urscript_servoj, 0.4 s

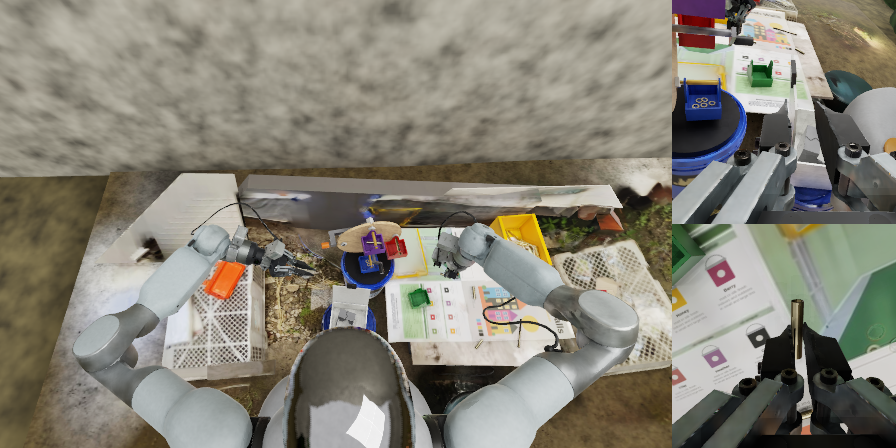R joints 21 30 -80 84 32 -42 -46, 453 -361 51, 0 4 -100, 90 -44 -1, 7. L joints 2 -32 47 -82 -59 0 73, 406 92 248, -20 -92 -33, -97 13 22, 16. Camera 59 8 1267, 44 1 -90, -1 -100 -2
servoj([0.3591, 0.5319, -1.3952, 1.4710, 0.5529, -0.7315, -0.7958]) # right
rq_move(235) # right
servoj([0.0277, -0.5614, 0.8182, -1.4312, -1.0371, 0.0062, 1.2713]) # left
rq_move(209) # left

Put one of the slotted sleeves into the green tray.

servoj([0.8411, 0.7237, -2.0774, 1.6815, 1.5547, -0.7413, -0.1123]) # right
rq_move(255) # right
rq_move(208) # left
